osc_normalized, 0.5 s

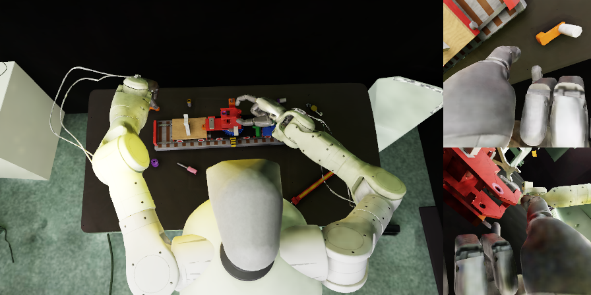R 503 -30 195, 0 94 -35, -100 1 2, 52, tips -37 -65 203, -33 -125 202, -15 -76 99, 4 -80 92, 22 -87 79. L 616 289 105, -17 -2 -99, 98 8 -17, 31, tips -35 84 195, -33 123 194, -12 79 97, 5 80 91, 24 86 80. Camera 3 52 1301, 32 -1 -95, -7 -100 -1

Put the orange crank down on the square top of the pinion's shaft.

[0.000, 0.000, 0.000, 0.000, 0.000, 0.000, -0.14, 0.000, 0.000, 0.000, 0.000, 0.000, 0.000, 0.000, 0.000, 0.000, 0.000, 0.000, 0.000, 0.000, 0.000, 0.000, 0.048, 0.013, -0.133, 0.185, -0.110, -0.106, 0.31, 0.000, 0.000, 0.000, 0.000, 0.000, 0.000, 0.000, 0.000, 0.000, 0.000, 0.000, 0.000, 0.000, 0.000, 0.000]
